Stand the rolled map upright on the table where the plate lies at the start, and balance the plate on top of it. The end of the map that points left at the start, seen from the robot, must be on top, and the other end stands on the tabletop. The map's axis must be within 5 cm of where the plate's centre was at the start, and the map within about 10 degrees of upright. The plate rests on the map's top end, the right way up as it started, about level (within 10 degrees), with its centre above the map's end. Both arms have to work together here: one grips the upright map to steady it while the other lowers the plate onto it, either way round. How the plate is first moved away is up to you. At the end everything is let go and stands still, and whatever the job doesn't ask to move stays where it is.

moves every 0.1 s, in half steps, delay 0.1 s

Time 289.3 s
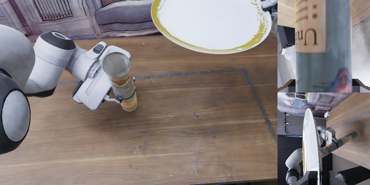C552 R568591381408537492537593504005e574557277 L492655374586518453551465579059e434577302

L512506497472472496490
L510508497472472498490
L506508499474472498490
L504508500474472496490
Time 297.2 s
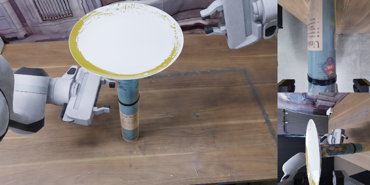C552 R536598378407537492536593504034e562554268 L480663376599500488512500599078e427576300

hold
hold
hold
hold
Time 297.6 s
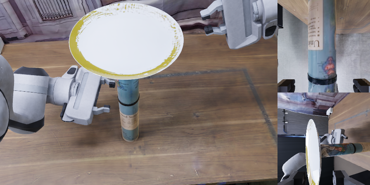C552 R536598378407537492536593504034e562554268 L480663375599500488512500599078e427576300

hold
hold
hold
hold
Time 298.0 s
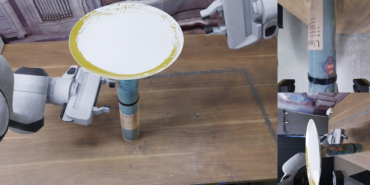C552 R536598378407537492536593504034e562554268 L480663375599500488512500599078e427576300

done
